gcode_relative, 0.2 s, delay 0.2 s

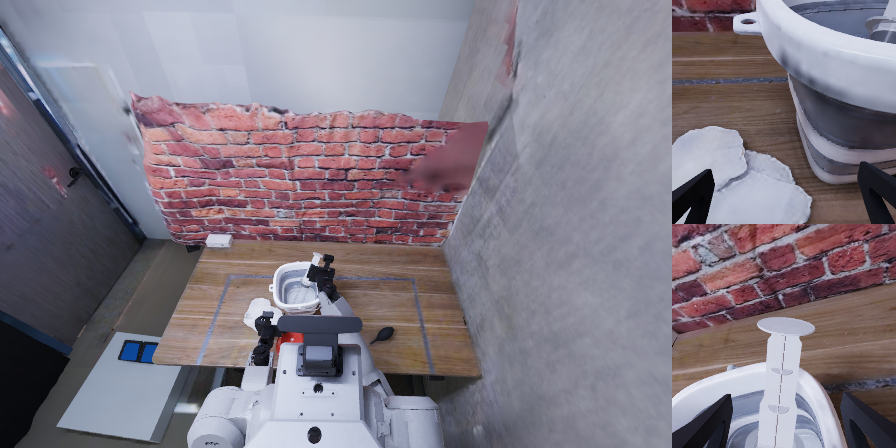R 620 41 274, 87 21 -44, 4 -93 -37, 68. L 449 237 132, 94 -2 -35, -2 -100 1, 89. Camera -93 -24 1308, 69 -1 -72, 1 -100 2

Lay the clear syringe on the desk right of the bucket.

T1 G91 G1 X-1.8 Y-3.4 Z-5.5 A0.1 B-0.1 C0.1 S68.1
